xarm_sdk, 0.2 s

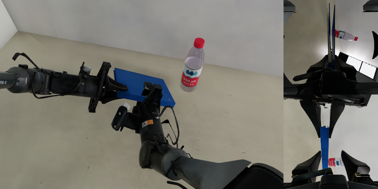R 405 43 153, 90 35 -27, 37 -24 90, 62. L 401 112 153, 41 -80 -44, 43 -26 87, 21. Camera 18 -54 691, 58 16 -80, 26 -97 0
right.set_servo_cartesian([405.2, 43.0, 153.0, 106.9, -19.7, 105.3])
right.set_gripper_position(530)
left.set_servo_cartesian([400.6, 112.2, 153.0, 117.0, 13.8, 33.8])
left.set_gripper_position(178)

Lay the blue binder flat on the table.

right.set_servo_cartesian([367.9, 24.8, 158.4, 108.7, -19.7, 104.1])
right.set_gripper_position(597)
left.set_servo_cartesian([398.5, 125.5, 154.8, 116.2, 12.9, 34.4])
left.set_gripper_position(0)
